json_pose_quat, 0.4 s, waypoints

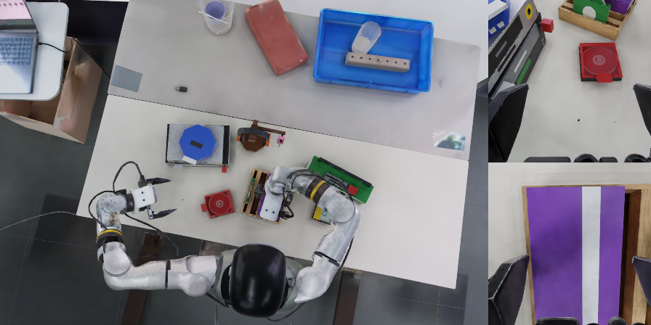R 217 -29 56, -25 6 -97, 17 99 1, 78. L 179 261 135, 32 -81 -50, -93 -37 1, 78. Camera 106 41 1333, 16 2 -99, 14 -99 0
{"right": {"position": [0.217, -0.029, 0.056], "rotation": [0.129, -0.082, -0.988, -0.018], "gripper": 0.078}, "left": {"position": [0.179, 0.261, 0.135], "rotation": [0.283, 0.717, -0.486, 0.412], "gripper": 0.078}}

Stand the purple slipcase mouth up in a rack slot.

{"right": {"position": [0.215, -0.030, 0.049], "rotation": [0.128, -0.076, -0.989, -0.012]}, "left": {"gripper": 0.077}}
